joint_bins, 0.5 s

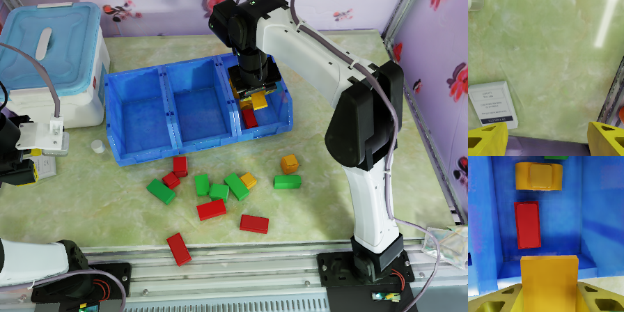R joints 35 122 120 -81 14 22, 383 -91 148, 22 -13 -97, 19 -97 18, 28. L joints 19 78 74 -86 0 99, 200 371 169, -1 0 -100, -99 -16 1, 51. Camera -106 -15 707, 50 -2 -87, -5 -100 0

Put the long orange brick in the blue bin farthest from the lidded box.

122 133 127 136 129 122 0 128 128 128 128 128 128 140
